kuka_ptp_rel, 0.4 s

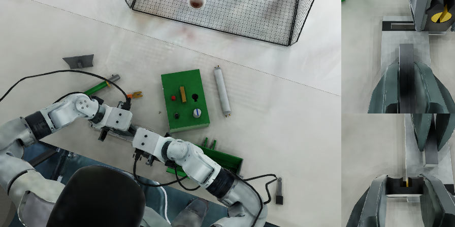R joints -48 -38 54 -25 34 51 25, 205 46 29, 2 70 -71, 100 -1 2, 28. L joints -40 69 -50 -9 -32 13 -53, 232 91 20, -1 -71 -71, -100 1 0, 12. Camera 83 -81 889, 26 10 -96, 33 -95 -1

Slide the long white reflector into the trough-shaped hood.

R: PTP_REL {A1 -1.98, A2 0.08, A3 0.36, A4 4.42, A5 -0.96, A6 -3.10, A7 4.28}
R: GRIP(14.4)
L: PTP_REL {A1 -0.02, A2 0.01, A3 0.13, A4 -0.03, A5 -0.03, A6 -0.10, A7 0.38}
L: GRIP(0.0)
